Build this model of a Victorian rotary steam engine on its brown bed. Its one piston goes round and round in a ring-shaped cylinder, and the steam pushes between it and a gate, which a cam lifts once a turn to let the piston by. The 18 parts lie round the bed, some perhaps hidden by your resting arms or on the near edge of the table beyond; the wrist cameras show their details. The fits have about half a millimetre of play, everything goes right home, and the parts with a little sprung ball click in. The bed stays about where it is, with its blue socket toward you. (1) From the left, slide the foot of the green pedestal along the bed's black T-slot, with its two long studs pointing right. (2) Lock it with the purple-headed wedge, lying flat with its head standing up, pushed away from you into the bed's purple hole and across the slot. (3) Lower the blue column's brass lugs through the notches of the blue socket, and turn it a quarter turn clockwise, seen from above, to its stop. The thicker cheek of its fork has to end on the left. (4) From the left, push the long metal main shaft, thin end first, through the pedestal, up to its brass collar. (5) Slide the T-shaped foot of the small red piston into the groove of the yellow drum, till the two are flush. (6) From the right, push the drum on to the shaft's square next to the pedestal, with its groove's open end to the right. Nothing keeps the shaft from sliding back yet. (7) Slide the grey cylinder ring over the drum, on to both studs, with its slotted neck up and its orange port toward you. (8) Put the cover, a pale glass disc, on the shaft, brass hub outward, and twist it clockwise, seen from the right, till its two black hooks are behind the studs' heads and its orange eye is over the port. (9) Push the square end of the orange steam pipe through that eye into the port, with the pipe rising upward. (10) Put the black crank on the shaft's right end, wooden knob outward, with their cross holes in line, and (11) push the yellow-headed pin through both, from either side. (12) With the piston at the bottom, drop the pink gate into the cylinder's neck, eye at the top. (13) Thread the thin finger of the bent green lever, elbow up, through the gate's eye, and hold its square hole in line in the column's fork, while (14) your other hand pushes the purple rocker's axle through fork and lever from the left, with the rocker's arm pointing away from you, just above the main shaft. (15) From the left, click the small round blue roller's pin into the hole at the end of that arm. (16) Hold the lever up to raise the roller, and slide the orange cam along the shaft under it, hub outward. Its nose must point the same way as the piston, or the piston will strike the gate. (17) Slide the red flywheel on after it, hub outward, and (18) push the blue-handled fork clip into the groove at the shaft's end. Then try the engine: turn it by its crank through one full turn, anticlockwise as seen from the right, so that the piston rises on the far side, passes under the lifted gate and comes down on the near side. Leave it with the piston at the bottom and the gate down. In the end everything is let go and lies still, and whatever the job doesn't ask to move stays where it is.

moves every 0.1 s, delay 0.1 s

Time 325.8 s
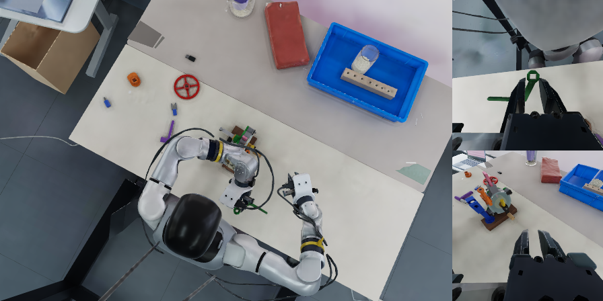C580 R550832292479558578597500526016e550779220 L508834262492573432419535547020e470793305

L514469490486493497490
L514467491485492497490e499493500
L516463491483491497490e499493500
L513469493486493498490
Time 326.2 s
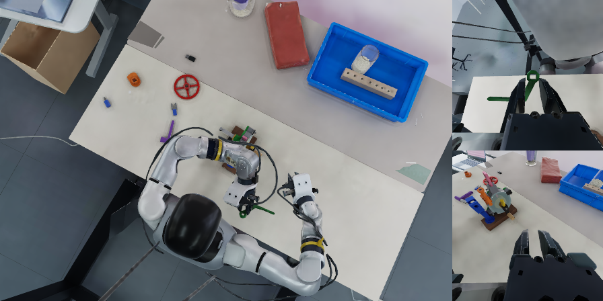C580 R550832292479558578597500526016e550779220 L513823259501560420416543532020e470792305

L514468495485492497490
L517462495482491497490
L514468496485493497490
L514467498484492497490
